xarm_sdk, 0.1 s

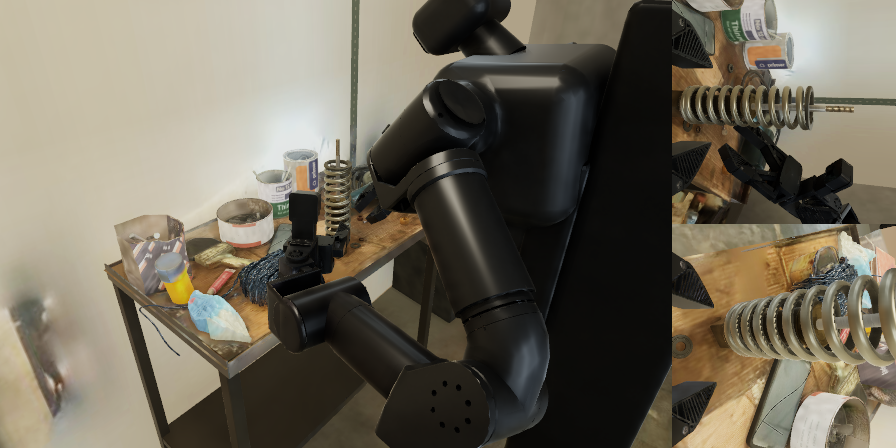R 340 -124 93, 34 69 -64, 89 -45 0, 60. L 278 99 176, 49 -85 -17, -86 -50 0, 60. Camera -261 720 648, 55 -67 -49, -77 -63 0
right.set_servo_cartesian([339.6, -123.8, 92.5, 179.9, -50.2, 63.5])
right.set_gripper_position(492)
left.set_servo_cartesian([277.8, 99.2, 175.8, 179.5, -80.3, -59.4])
left.set_gripper_position(499)

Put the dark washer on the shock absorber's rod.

right.set_servo_cartesian([340.2, -129.7, 80.7, 179.7, -46.8, 64.1])
right.set_gripper_position(478)
left.set_servo_cartesian([277.9, 99.1, 175.8, 179.3, -80.3, -59.1])
left.set_gripper_position(513)
